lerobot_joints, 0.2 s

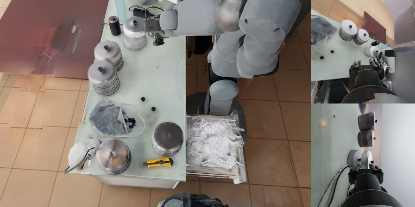R joints -106 53 40 125 -56 -7 -16, 433 -320 121, 93 9 -37, 37 2 93, 43. L joints 88 69 -58 -127 151 11 -11, 378 -26 320, 30 -50 -81, 12 -82 55, 41. Camera 315 693 1059, 3 -46 -89, -100 -7 0
{"right_j1.pos": -106.4, "right_j2.pos": 53.4, "right_j3.pos": 39.7, "right_j4.pos": 125.2, "right_j5.pos": -55.5, "right_j6.pos": -7.0, "right_j7.pos": -16.0, "right_grip.pos": 42, "left_j1.pos": 88.3, "left_j2.pos": 69.1, "left_j3.pos": -57.8, "left_j4.pos": -127.1, "left_j5.pos": 151.1, "left_j6.pos": 11.4, "left_j7.pos": -11.0, "left_grip.pos": 40}

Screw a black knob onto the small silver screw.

{"right_j1.pos": -105.9, "right_j2.pos": 53.8, "right_j3.pos": 38.5, "right_j4.pos": 123.4, "right_j5.pos": -56.1, "right_j6.pos": -6.7, "right_j7.pos": -14.7, "right_grip.pos": 0, "left_j1.pos": 88.3, "left_j2.pos": 69.1, "left_j3.pos": -57.8, "left_j4.pos": -127.1, "left_j5.pos": 151.1, "left_j6.pos": 11.4, "left_j7.pos": -11.0, "left_grip.pos": 41}
